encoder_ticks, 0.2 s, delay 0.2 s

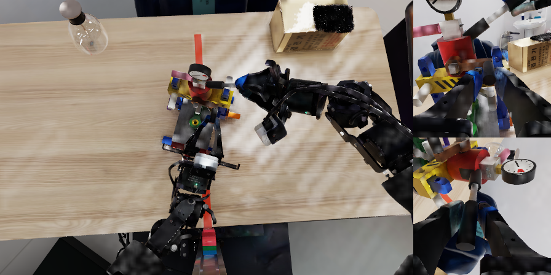R joints 49 51 -64 80 -38 11 36, 370 -79 226, 41 79 -47, 27 39 88, 14. L joints -2 -3 42 61 -6 26 -40, 324 -25 164, 93 -32 19, -29 -94 -17, 12. Camera 154 1 750, 22 -2 -98, -5 -100 1
2607,2632,1320,2960,1612,2174,2460,14,2024,2015,2527,2740,1980,2339,1592,12

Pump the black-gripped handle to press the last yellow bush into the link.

2486,2545,1350,2724,1690,1864,2603,0,2028,2011,2530,2747,1982,2340,1605,0
